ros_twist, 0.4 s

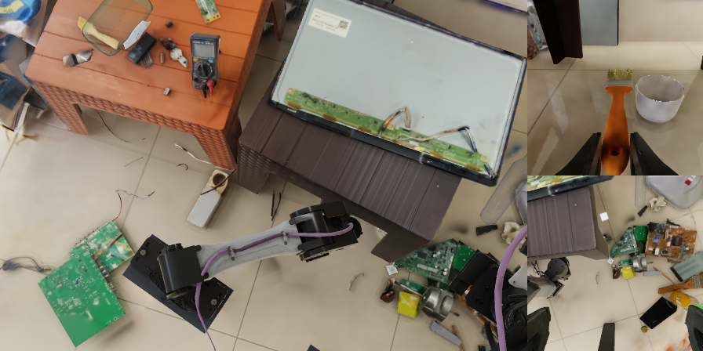R 271 -244 276, 45 0 -89, -1 -100 -1, 90. L 442 26 -234, 94 32 -14, 32 -95 -2, 18. Camera 53 29 1021, 21 14 -97, 56 -83 0

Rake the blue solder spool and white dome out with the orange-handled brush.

right_twist: {linear: {x: 0.000, y: 0.000, z: 0.000}, angular: {x: 0.00, y: 0.00, z: 0.00}}
right_gripper: {position: 0.090}
left_twist: {linear: {x: 0.027, y: 0.015, z: -0.001}, angular: {x: -0.01, y: -0.02, z: 0.01}}
left_gripper: {position: 0.005}
